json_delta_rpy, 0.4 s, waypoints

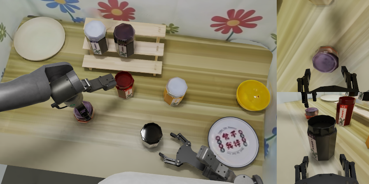R 244 -43 50, 40 88 -24, 91 -42 0, 71. L 334 269 79, 8 6 -99, -77 -63 -10, 72. Camera 125 44 892, 34 4 -94, 12 -99 0

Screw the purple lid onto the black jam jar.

{"right": {"position": {"x": 22.6, "y": 53.9, "z": -6.0}, "rotation": {"roll": 0.0, "pitch": 0.4, "yaw": 0.9}, "grip": 1.00}, "left": {"position": {"x": 3.4, "y": 3.7, "z": -31.8}, "rotation": {"roll": -0.2, "pitch": -0.3, "yaw": 0.9}}}
